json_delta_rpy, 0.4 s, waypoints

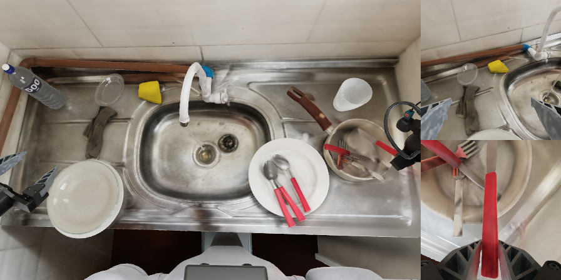R 282 -435 169, -8 -16 -98, 54 -84 9, 14. L 253 403 285, 76 -29 -58, -37 -93 -1, 83. Camera 157 1 837, 26 5 -97, 0 -100 -6

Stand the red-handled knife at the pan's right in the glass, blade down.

{"right": {"position": {"x": 19.9, "y": 35.1, "z": 74.6}, "rotation": {"roll": -13.2, "pitch": -0.7, "yaw": 36.1}, "grip": 0.00}}
